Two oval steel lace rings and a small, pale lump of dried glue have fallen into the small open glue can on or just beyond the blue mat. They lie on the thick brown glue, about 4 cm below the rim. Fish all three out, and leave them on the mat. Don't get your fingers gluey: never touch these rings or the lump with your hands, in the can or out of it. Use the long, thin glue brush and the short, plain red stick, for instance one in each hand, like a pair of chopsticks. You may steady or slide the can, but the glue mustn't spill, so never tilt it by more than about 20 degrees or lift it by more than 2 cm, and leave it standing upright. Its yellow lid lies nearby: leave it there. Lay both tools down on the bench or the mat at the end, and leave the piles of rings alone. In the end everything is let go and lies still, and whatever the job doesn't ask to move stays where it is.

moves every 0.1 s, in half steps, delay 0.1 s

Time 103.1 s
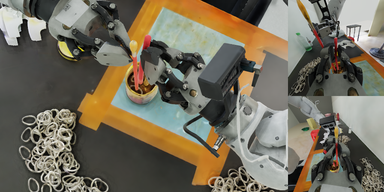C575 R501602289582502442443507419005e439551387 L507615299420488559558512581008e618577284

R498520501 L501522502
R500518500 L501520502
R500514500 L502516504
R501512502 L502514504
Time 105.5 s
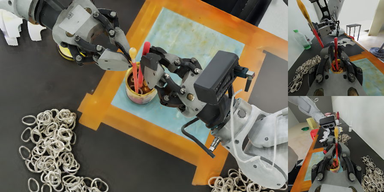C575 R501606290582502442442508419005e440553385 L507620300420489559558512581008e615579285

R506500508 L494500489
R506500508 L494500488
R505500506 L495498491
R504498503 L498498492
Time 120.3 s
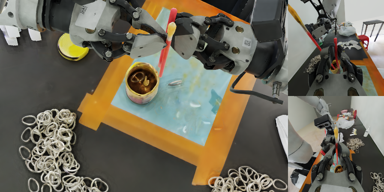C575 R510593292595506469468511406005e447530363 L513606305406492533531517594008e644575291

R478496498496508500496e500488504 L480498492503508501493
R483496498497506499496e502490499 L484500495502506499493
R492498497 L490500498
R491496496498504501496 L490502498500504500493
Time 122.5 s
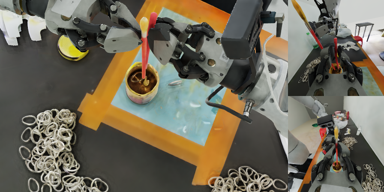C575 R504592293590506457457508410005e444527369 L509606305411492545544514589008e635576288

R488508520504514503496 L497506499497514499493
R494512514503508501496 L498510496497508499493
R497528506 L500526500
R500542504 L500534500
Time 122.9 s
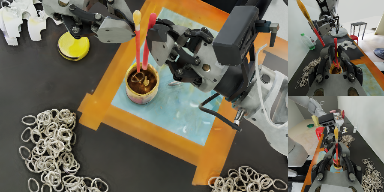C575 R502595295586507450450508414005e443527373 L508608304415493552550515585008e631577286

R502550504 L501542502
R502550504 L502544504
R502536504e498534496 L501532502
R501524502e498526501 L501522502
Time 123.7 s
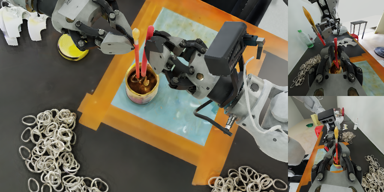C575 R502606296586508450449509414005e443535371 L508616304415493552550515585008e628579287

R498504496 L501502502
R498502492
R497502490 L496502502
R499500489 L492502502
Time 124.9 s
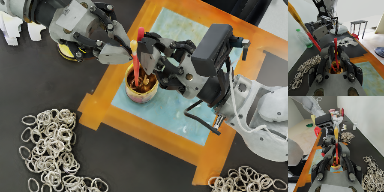C575 R501606292586507450450509414005e444536369 L505619305415493552550515585008e624581288

R490502503 L505504488
R491502500 L507504483
R494502501 L506504481
R496504500 L504504478
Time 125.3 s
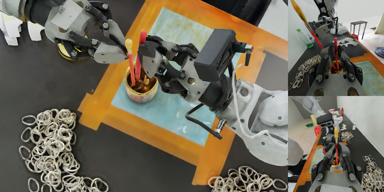C575 R500606292586507450449509414005e444536369 L506619303415492552551514585008e624580288

R499502498 L503502489
R503500496 L501500502
R505490497e496498509 L498490505e510504506
R504478498e494492514 L495480507e510504506
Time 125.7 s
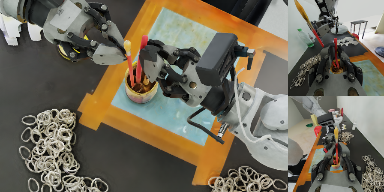C575 R500605292586508450450509414005e444535369 L506619302415494552551515585008e625580288

R505462497499494498496 L498460501501494502493
R511452494500488500496 L503450496501490502493
R513454491498486501496 L507452496501488502493
R513458491498486501496 L506454499501488502493
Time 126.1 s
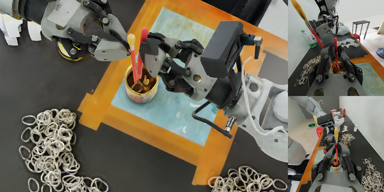C575 R501597291589507456455509411005e444532370 L506611302412494546545514588008e630579288

R512468494500488500496 L507464501501488502493
R512474492498488501496 L506470499501488502493
R507488496498492501496 L504484500500492500493
R501496497 L503492501
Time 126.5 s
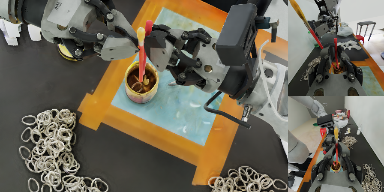C575 R504592289592507462462508408005e445530368 L507606302408494539538514591008e636578289

hold
hold
hold
hold
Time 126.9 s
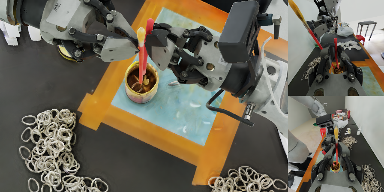C575 R503592289592507462462508408005e445530367 L507606302408493539538515591008e636578289

hold
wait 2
R498500501500504500496 L496500500500504500493
R497500504501508502496 L493500499500508500493
R492500506501514502496 L487500497499514498493
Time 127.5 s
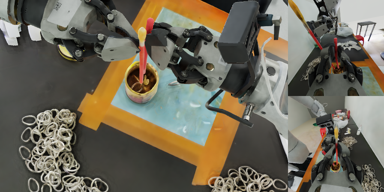C575 R503592289592508460460508409005e445529368 L507605302409493542540514590008e635578289

R490500507500518500496 L483502498499518498493
R492510506500512500496 L485508497497512499493
R496518505500506500496 L491516496497506499493
R496534502 L497530499
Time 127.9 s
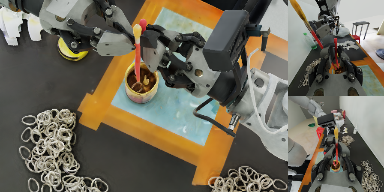C575 R502593290588508453453508412005e443529371 L505607301413494549548514586008e630578287

R499546503 L497538499
R501550502 L498542501
R502546499 L498542501
R500534500 L498532501
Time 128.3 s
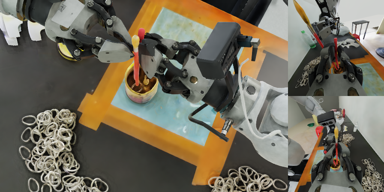C575 R502602291588508453452508413005e444534369 L504614301413494550549515586008e627580288

R500522500 L500522500
R500514500 L501510502
R502510499 L499506503
R502508499 L499504503
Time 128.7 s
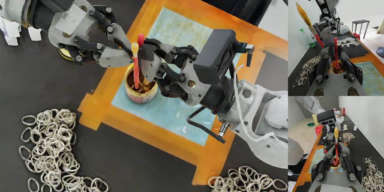C575 R502605291588508453452508413005e445537368 L505616301413494550548515586008e625580288

R499506498 L499504503
R504504495 L501506502
R509502491 L499508503
R510500488 L498508501
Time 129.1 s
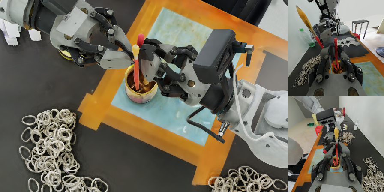C575 R503606290588508453452508413005e445538367 L504617301413495550549515586008e625581288

R508500489e499508503 L499508503
R502502495e497506506 L501512502
R492500502 L501514502
R488502502 L503510496
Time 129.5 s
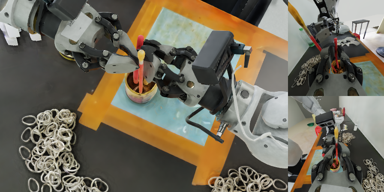C575 R503606289588507453452508412005e445539367 L504619301413495550549515586008e625581289

R485502501 L506506495
R486502503 L506504495
R488502506 L507504496
R489502510 L505502497
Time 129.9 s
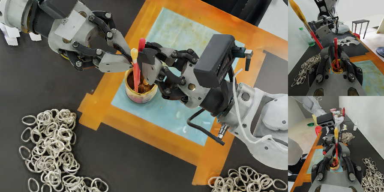C575 R501606290588508453452508412005e444539368 L505619300413494550548514586008e625581289

R490502512 L505502497
R493502513 L505500497
R496500513 L505500497
R497498504 L504498503
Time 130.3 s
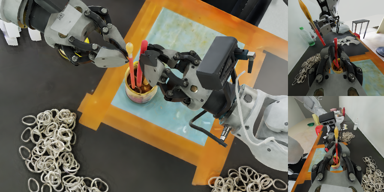C575 R500606292588508453452508413005e444538369 L506619300413495550549514586008e625581288

R500496496 L499496507
R501486493 L497486508
R503478494 L497476508
R506462495 L501462502
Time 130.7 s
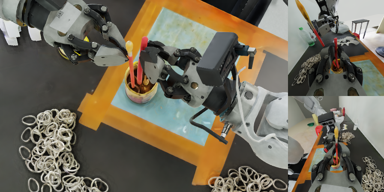C575 R500604291588508453452508412005e443536370 L506617301413495550549514586008e627580288

R506452495500498500496 L504454500501498502493
R506452495e492478520 L504452498e529494503
R505458493e493482517 L504456500500498500493e525496505
R505466493500498500496 L504466500500496500493
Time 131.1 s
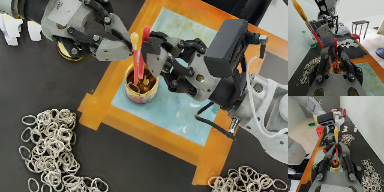C575 R502595290588508454453508412005e443532372 L506609301413495548547514587008e631579288

R508472494 L504474500
R504486495 L503486501
R504494498 L502494499
hold
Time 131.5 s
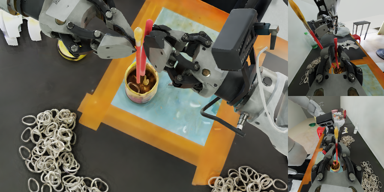C575 R502592289589508455454508411005e442530373 L507605301412495547546514588008e633578288

hold
R498500501500504500496 L500498500500504500493
R498500501500510500496 L499498498500508500493
R493500504500522500496 L497500495500520500493
R489500506500528500496 L498502496500530500493
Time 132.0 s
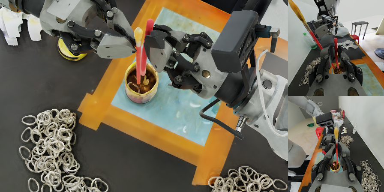C575 R502592289584508446445507417005e441529377 L508605301418494557556514582008e628577286

R489500510502530499496 L495502491500530500493
R488500508501532497496 L493502490499530498493
R493504508501524497496 L494506492499522498493e442474471
R497510506502514499496 L494510492499512498493e456474476
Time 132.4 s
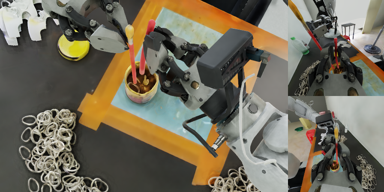C575 R500592290573508432432508428005e439529383 L507605300429493570568514572008e619575283

R497526504500506500496 L498532496499506498493
R499542503e498532496 L499542498
R499532503e499526498 L500532500
R498526501 L501528502
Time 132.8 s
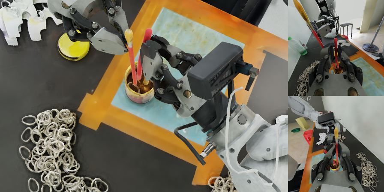C575 R500598291572508431430508429005e439532383 L507611300430494571570514570008e613574281

R497528499 L501528502e480494497
R500530500 L501532502e478494496
R500524500 L500526500
R500518500 L500518500
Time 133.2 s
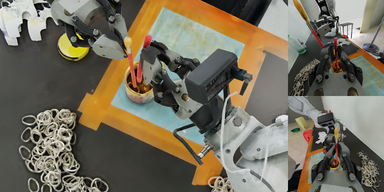C575 R500602291571508430430508429005e439535382 L507616300430494571570513570008e610574281

R500516500 L500516500
R500512500 L500514500
R500512500 L501514502
R499512498 L501512502
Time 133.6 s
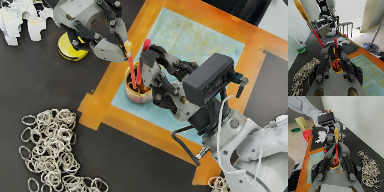C575 R500605291571508430430508429005e439537381 L507618300430494571570514570008e608574282

R499510498 L501512502e489494497
R500510500 L500510500e489494497
R500506500 L500508500
hold
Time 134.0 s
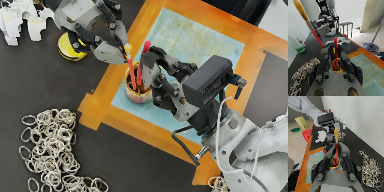C575 R500606291571507430430508429005e440538380 L507620300430493571570513570008e606574282

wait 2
R498500501 L502500499
R498498501 L502498499
R500498504 L498498496
R504498507 L496498493
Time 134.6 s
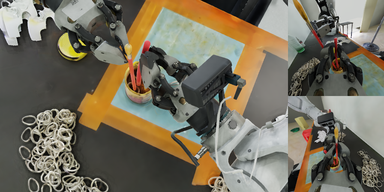C575 R500606291571508430430508429005e440538380 L507620300430494571570513570008e606574282

R506500508 L494498492
R506500508 L492498493
R505498506 L495498494
R502498504 L498498496
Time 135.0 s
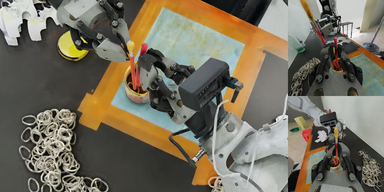C575 R500606292571508430429508430005e439538381 L506619299430494572571513570008e605574282

L498498496
L498496496
R502498504 L498496496e495488494
R502496504 L499496498e495488491
hold
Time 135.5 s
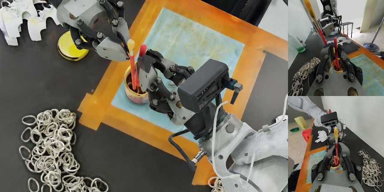C575 R500606292571508430429508430005e439538381 L506619298430494572571513570008e604573281

L500496500
R502498499
L500496500
R500494500 L500494500
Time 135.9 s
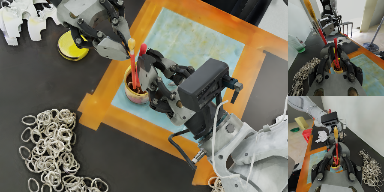C575 R500606292571508430430508429005e439537381 L506619299430494572570513570008e604572281

R500492500 L499492498
R500488500 L500488500
R500484500 L502484499
R501478502 L504478498
